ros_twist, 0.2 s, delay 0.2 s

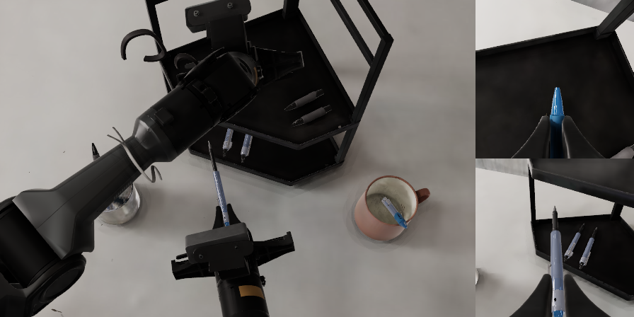R 254 16 150, 89 28 -37, 33 -94 9, 10. L 450 9 233, 60 -8 -80, 18 -96 23, 11. Camera 3 -32 980, 38 5 -92, 12 -99 0

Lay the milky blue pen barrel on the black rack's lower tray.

right_twist: {linear: {x: 0.099, y: -0.040, z: -0.094}, angular: {x: 0.07, y: 0.06, z: -0.43}}
right_gripper: {position: 0.000}
left_twist: {linear: {x: 0.001, y: -0.008, z: -0.007}, angular: {x: 0.16, y: 0.00, z: -0.21}}
left_gripper: {position: 0.000}
